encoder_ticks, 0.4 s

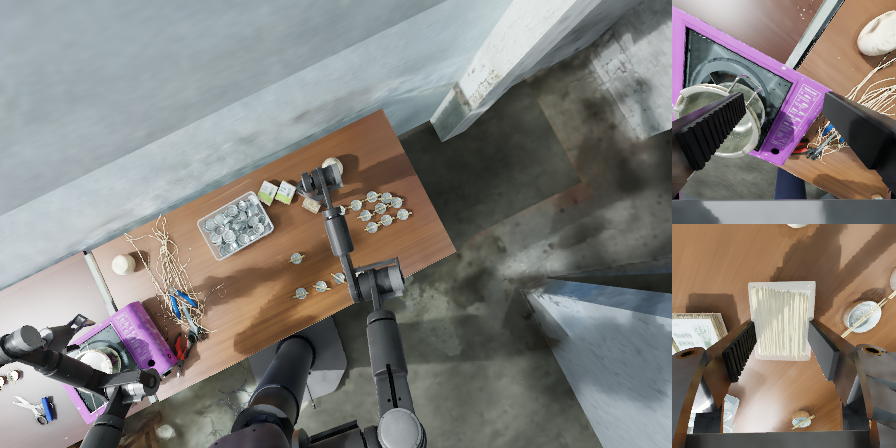R joints -39 79 83 -47 13 97 43, 645 -370 43, 1 0 -100, -71 -70 0, 50. L joints -130 -104 89 -104 24 145 -31, 455 431 203, -4 4 -100, 67 -74 -6, 74. Camera 436 -383 1431, 7 -2 -100, -33 -94 0
1603,2949,2993,1510,2191,3157,2537,50,569,863,3061,867,2318,3696,1697,74

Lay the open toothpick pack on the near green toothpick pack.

1601,2949,2993,1512,2190,3155,2537,68,567,866,3060,868,2318,3697,1697,74
